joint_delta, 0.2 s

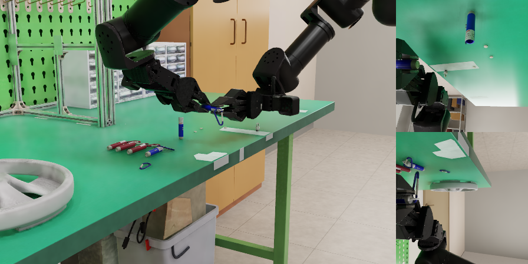R joints -55 -28 111 -69 38 -17 -45, 405 60 96, 19 98 -1, 1 1 100, 13. L joints -66 25 -95 -42 105 64 -46, 446 65 99, -17 -86 -47, -9 -46 88, 13. Camera -173 1087 297, 51 -83 -22, -85 -53 0

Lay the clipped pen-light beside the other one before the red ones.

R499501500501503503498513 L500500500500500500500498
